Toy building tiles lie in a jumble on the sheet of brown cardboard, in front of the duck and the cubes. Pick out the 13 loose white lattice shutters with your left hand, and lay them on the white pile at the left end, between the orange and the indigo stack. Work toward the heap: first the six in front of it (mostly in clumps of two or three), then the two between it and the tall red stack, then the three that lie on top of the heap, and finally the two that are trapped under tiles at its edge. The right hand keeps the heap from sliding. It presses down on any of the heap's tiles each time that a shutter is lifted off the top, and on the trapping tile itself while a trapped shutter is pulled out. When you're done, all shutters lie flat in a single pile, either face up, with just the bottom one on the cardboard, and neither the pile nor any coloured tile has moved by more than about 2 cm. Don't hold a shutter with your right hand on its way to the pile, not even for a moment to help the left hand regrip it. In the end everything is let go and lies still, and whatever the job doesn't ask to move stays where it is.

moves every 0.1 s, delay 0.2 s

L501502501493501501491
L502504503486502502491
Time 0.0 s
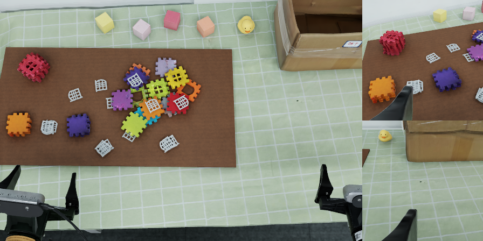C570 R584700294507540592600495495100 L434700294507538592598512488100

L504505505481503504486
L505503507480504504490
L506505508480505505485
L506506508480506505489
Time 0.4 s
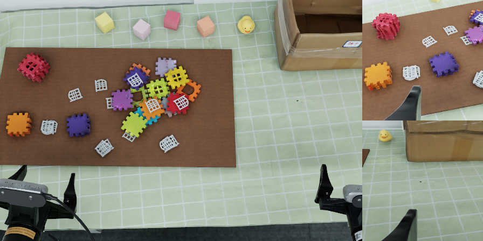C570 R584700294507540592600495495100 L435702295507555583598513483083

L507508509481507506485
L508509510481508506490
L509510512481508506486
L510511513481509506490
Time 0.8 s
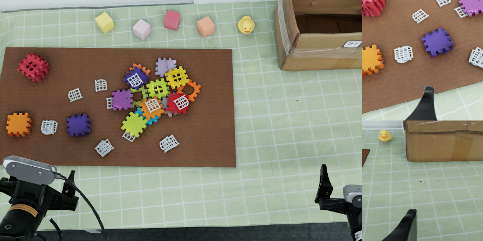C570 R584700294507540592600495495100 L436705297508571570596515475066

L511512513482509506490
L511513514482510507494
L511514515483511507500
L511515516483512507500
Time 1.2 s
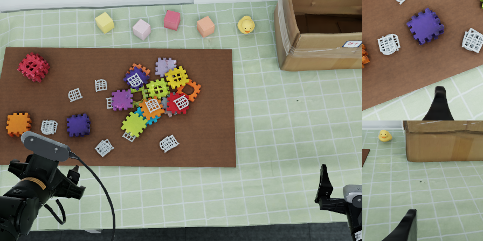C570 R584700294507540592600495495100 L440710301508587549591513461050

L512516516483513507500
L513517517483514507500
L514519517483514507500
L514520519484514507500
